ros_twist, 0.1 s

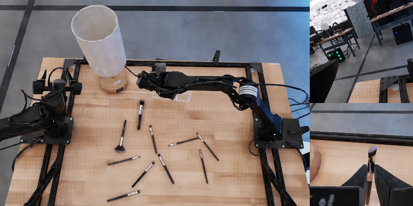R 234 30 123, 76 16 -63, 14 -99 -8, 7. L 189 437 192, 97 22 -1, 20 -90 -39, 80. Camera -326 35 1025, 42 0 -91, 2 -100 1

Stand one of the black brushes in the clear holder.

right_twist: {linear: {x: 0.004, y: 0.002, z: -0.001}, angular: {x: 0.00, y: 0.01, z: 0.03}}
right_gripper: {position: 0.021}
left_twist: {linear: {x: 0.000, y: 0.000, z: 0.000}, angular: {x: 0.00, y: 0.00, z: 0.00}}
left_gripper: {position: 0.080}
